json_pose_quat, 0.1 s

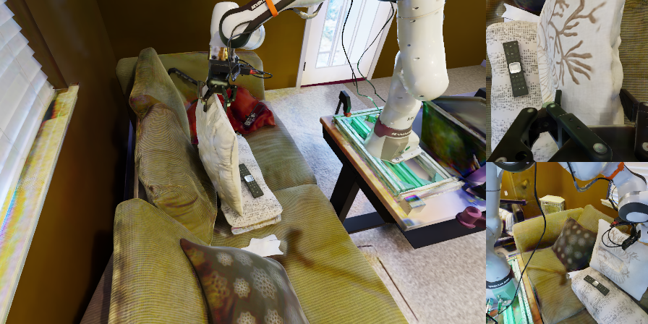R 646 -171 509, 23 34 -91, 97 4 26, 71. Camera 756 655 1065, -18 -69 -70, -97 25 0
{"arm": {"position": [0.646, -0.171, 0.509], "rotation": [0.030, -0.663, -0.719, -0.206], "gripper": 0.071}}

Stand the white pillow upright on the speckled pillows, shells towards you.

{"arm": {"position": [0.665, -0.183, 0.516], "rotation": [0.026, -0.671, -0.715, -0.193], "gripper": 0.033}}
